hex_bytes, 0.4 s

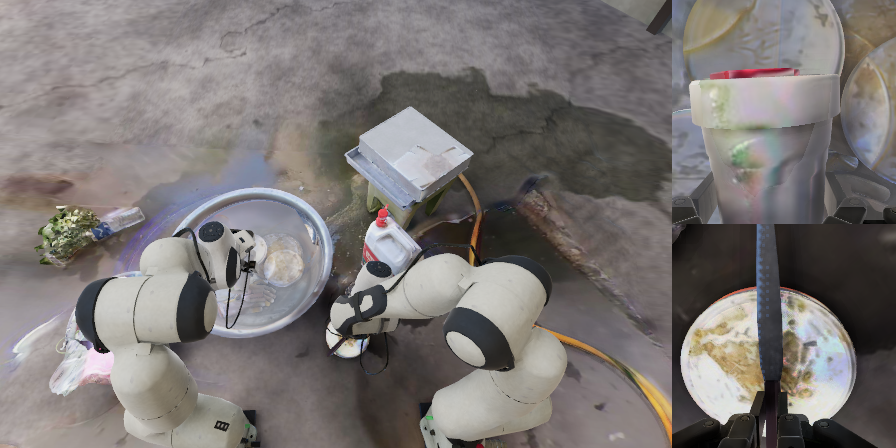R 33 1238 379, -21 96 -21, 71 0 -71, 12. L -333 1207 584, 1 99 14, 100 0 -8, 77. Camera 1282, 0 84 55, 100 0 0

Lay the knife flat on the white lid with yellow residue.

805802812800800800FEA80080882C800800800952
